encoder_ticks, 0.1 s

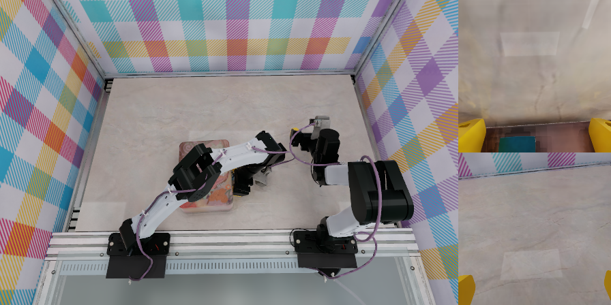R joints 3 89 22 43 0 4, 384 -293 90, 91 2 -42, -1 -100 -6, 94. L joints -59 145 119 -88 -11 28, 221 -14 15, -4 43 -90, -100 0 4, 78. Camera -121 -3 913, 45 1 -89, -1 -100 -1
2081,3065,2299,2534,2053,2095,94,1372,3694,3398,1050,1924,2370,78

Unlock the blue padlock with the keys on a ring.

2081,3065,2299,2534,2053,2095,94,1369,3660,3375,1028,1882,2379,77
